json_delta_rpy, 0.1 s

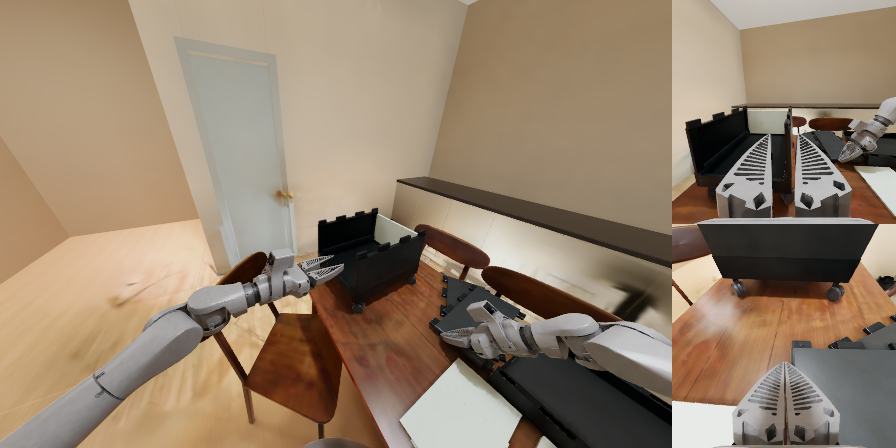R 452 -373 38, 51 37 -78, 58 -81 0, 0. L 521 17 293, 59 -80 -9, -81 -59 0, 43. Base. Camera 40 24 669, 90 -1 -44, -1 -100 2

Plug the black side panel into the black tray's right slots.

{"right": {"position": {"x": 0.7, "y": -2.0, "z": 0.0}}, "left": {"grip": 0.37}}
